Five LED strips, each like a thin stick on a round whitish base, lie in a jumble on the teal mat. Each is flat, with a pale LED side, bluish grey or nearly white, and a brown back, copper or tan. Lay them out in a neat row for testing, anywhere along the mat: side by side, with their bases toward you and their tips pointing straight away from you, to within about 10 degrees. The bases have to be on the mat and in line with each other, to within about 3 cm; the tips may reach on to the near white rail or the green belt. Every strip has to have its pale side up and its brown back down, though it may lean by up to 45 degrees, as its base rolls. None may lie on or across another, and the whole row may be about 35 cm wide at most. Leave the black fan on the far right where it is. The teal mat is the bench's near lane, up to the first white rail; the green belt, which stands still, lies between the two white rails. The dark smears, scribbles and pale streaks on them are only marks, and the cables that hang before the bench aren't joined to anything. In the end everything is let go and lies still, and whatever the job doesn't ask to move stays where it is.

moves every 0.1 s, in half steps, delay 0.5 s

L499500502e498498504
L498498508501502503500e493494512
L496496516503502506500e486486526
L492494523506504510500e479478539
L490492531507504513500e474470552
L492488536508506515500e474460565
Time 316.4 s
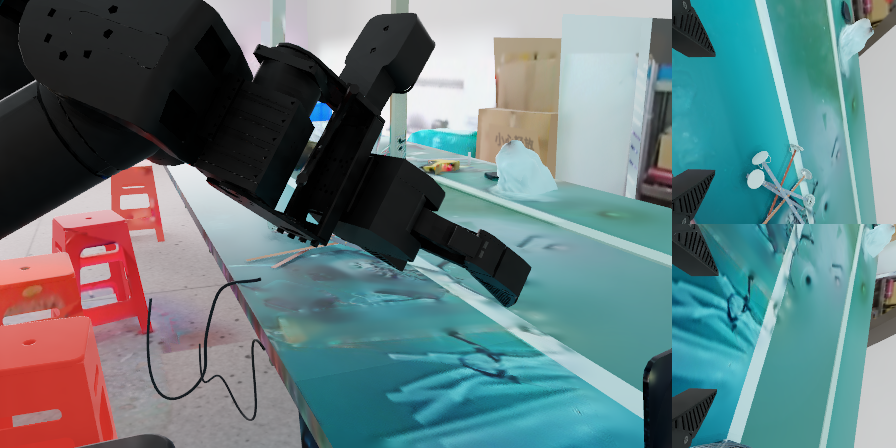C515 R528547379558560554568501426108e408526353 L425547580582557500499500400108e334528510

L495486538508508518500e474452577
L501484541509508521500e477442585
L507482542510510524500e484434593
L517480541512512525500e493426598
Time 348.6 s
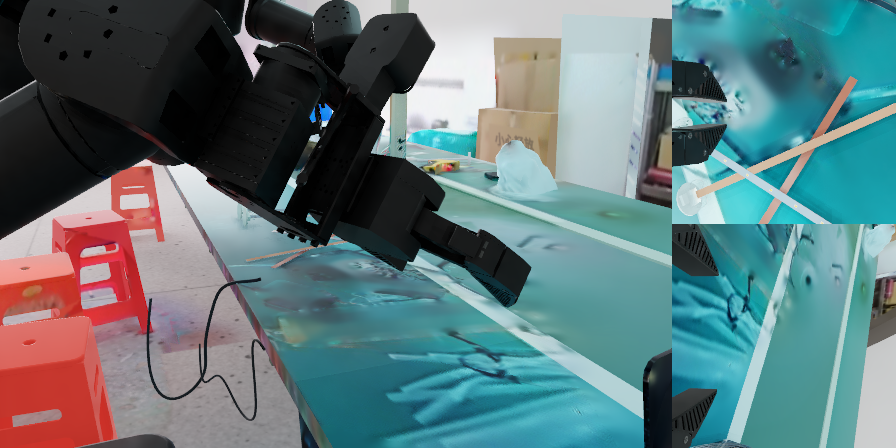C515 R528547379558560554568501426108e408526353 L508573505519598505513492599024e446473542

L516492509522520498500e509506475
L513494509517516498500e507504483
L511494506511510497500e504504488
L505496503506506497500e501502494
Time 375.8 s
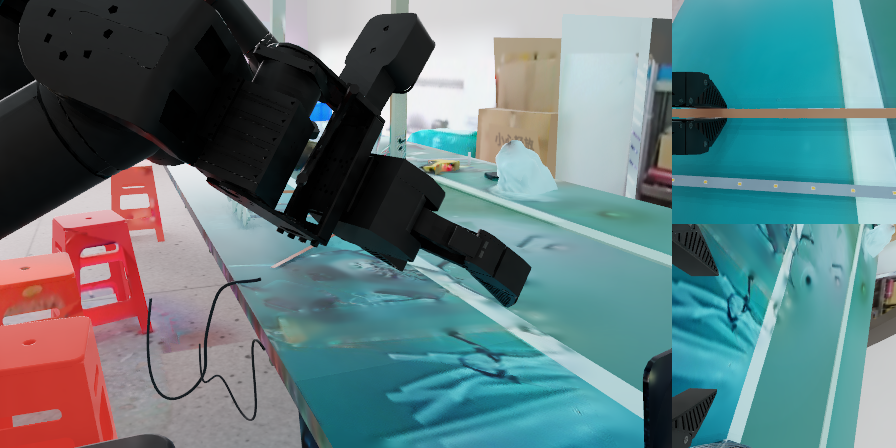C515 R528547379558560554568501426108e408526353 L447578616472587540528547416009e420456568

L504510500
L503508499
L503504499
L503502499
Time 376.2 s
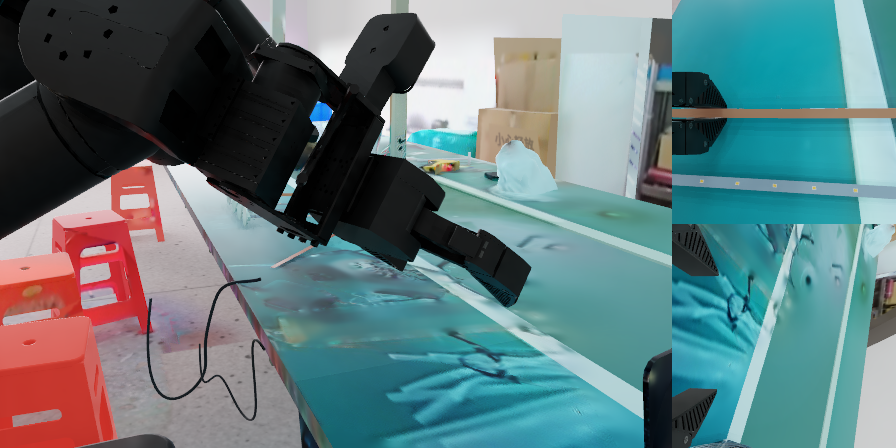C515 R528547379558560554568501426108e408526353 L447580616472587540528547416009e421457568

L503502499
L503502499
L503502499
hold
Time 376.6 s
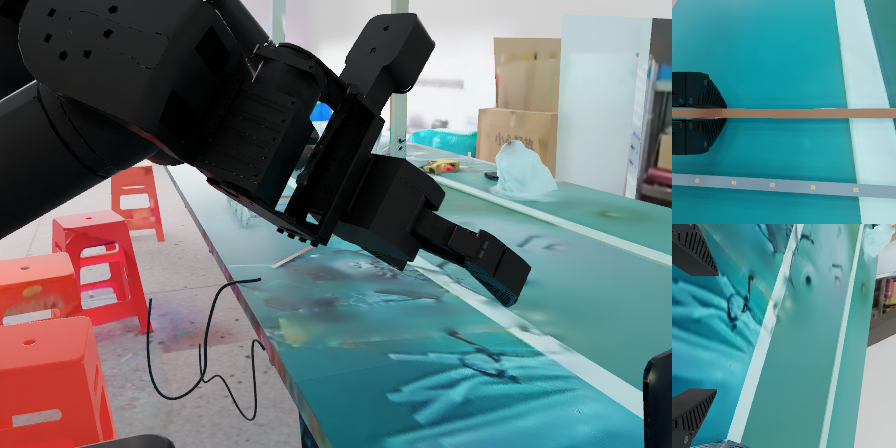C515 R528547379558560554568501426108e408526353 L447581616472587540528547416010e421458567

hold
hold
L503500499500500500514
L503500499500500500512
L501500498500500500510
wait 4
L498500499489498492500
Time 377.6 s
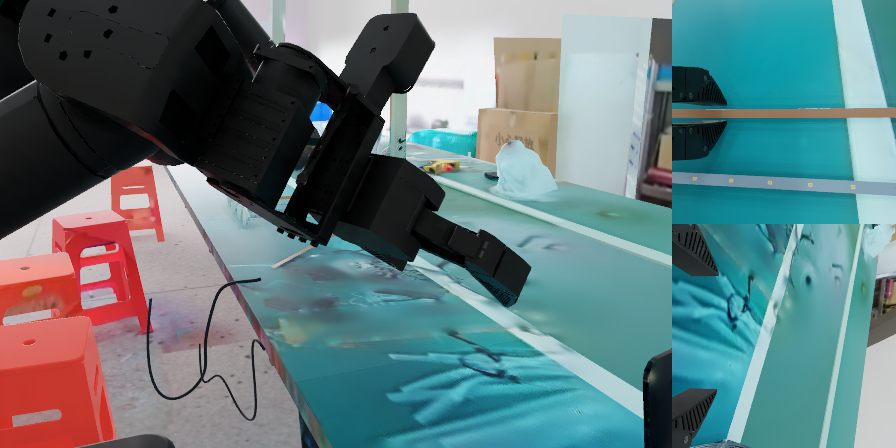C515 R528547379558560554568501426108e408526353 L448581616472587540527547416020e421458567

L495502497476498485500
L494500499472498480500
L494498499472498480500
L494498499472498480500
L496498500472498480500
L495498502474496481500
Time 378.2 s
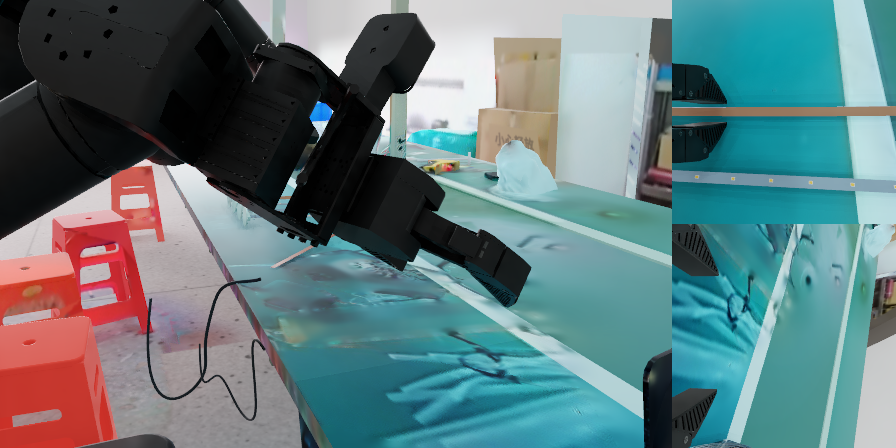C515 R528547379558560554568501426108e408526353 L448582615477592532530538413020e418457569

L494498503474496481500
L494500503474498481500
L494502503474498481500
L492502502473498483500
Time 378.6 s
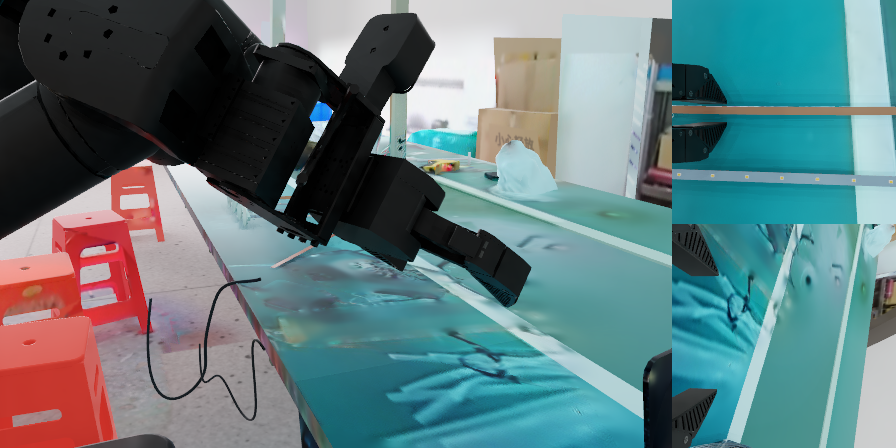C515 R528547379558560554568501426108e408526353 L447582613490599511534514407020e409457574

L489502503473496483500
L490504506474496481500
L489504503474498481500
L491504504487500491500
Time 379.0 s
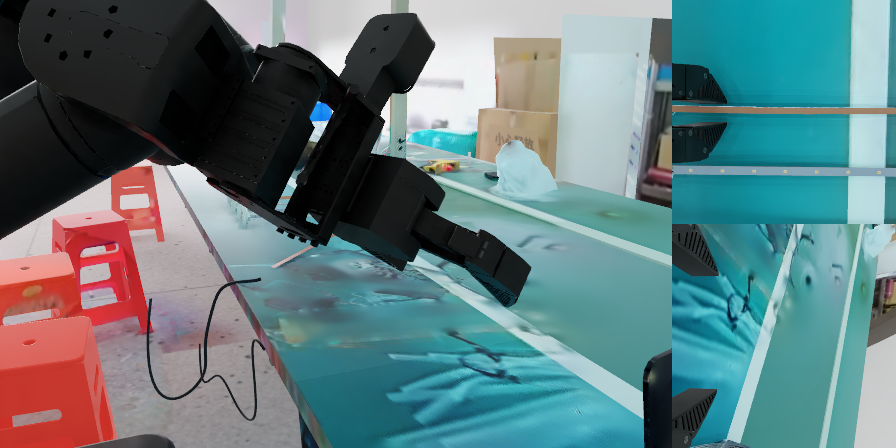C515 R528547379558560554568501426108e408526353 L447581613504599490536489407020e403460576

L492506507
hold
hold
hold
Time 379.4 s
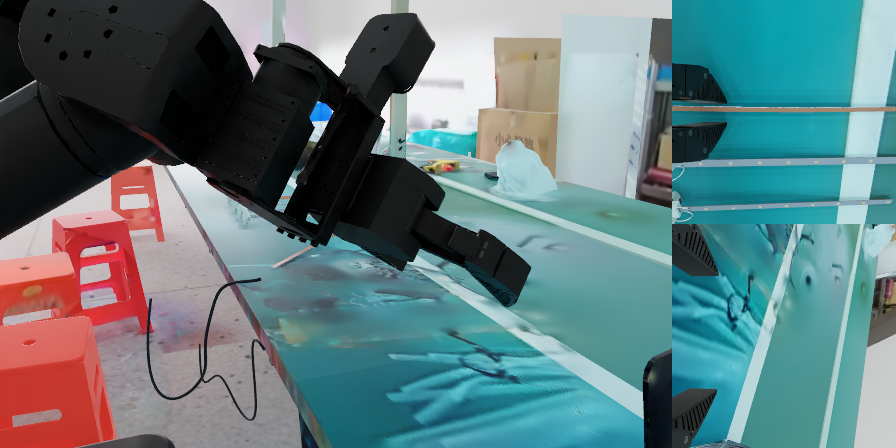C515 R528547379558560554568501426108e408526353 L446581612519594470534465413020e401466577

hold
L502500501500500500480
L503500499500500500480
L501500498500500500487
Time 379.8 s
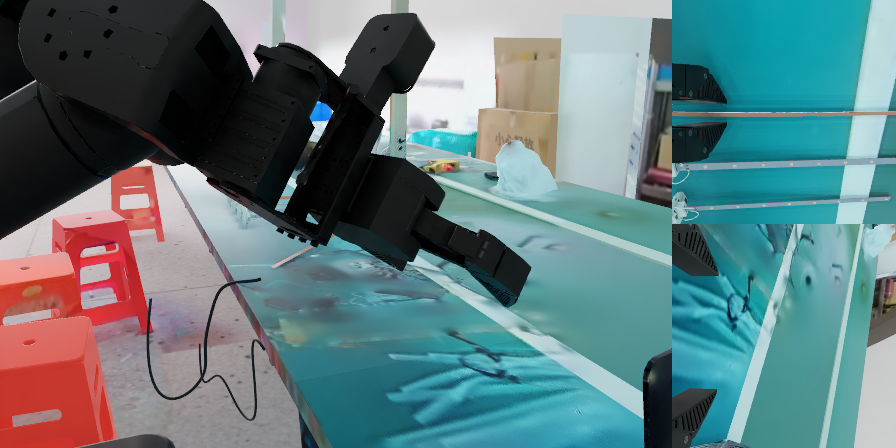C515 R528547379558560554568501426108e408526353 L445581613519593469534464413020e401469578

hold
hold
hold
L499492502509500505496
L499486502519500508496
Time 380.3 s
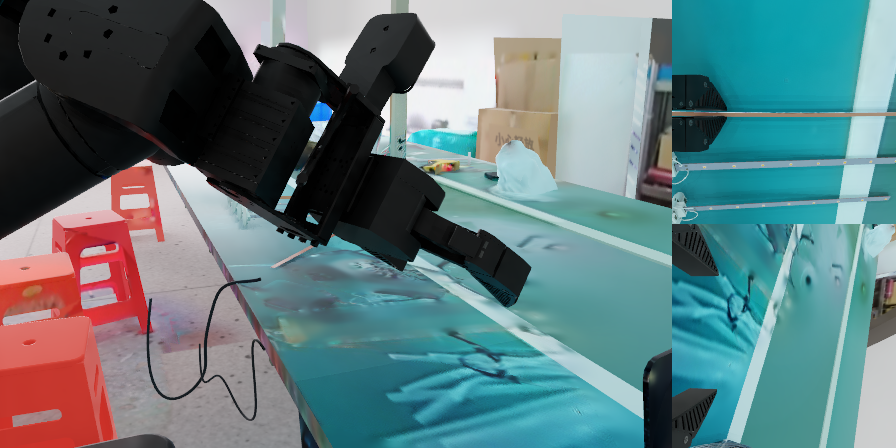C515 R528547379558560554568501426108e408526353 L445582613519593469534465413005e401469577

L501486498525502509496
L503492495529504509496
L504494493531504510496
L505496491531502510496
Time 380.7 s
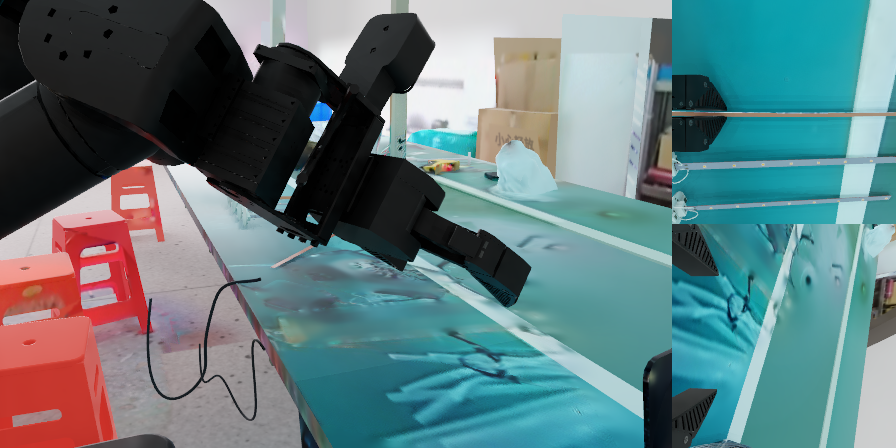C515 R528547379558560554568501426108e408526353 L445581613518594472535467412005e400467578

L502496492530502512496
L500498491532504513496
L501498494532504513496
L502498492530504512496
